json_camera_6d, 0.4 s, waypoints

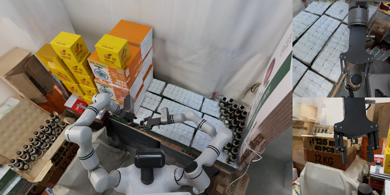R -22 177 1180, -91 21 36, 1 -85 53, 34. L -71 151 1121, 49 44 75, 6 84 -53, 46. Camera 1303, -2 -54 -84
{"right": {"position": [-0.022, 0.177, 1.180], "rotation": [-0.415, -0.487, -0.768, 0.013, -0.848, 0.530], "gripper": 0.034}, "left": {"position": [-0.071, 0.151, 1.121], "rotation": [0.872, -0.305, -0.382, 0.061, 0.843, -0.534], "gripper": 0.046}}

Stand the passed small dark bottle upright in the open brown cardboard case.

{"right": {"position": [-0.032, 0.185, 1.175], "rotation": [-0.408, -0.483, -0.775, -0.030, -0.841, 0.540], "gripper": 0.000}, "left": {"position": [-0.062, 0.151, 1.122], "rotation": [0.874, -0.280, -0.397, 0.028, 0.845, -0.534], "gripper": 0.046}}
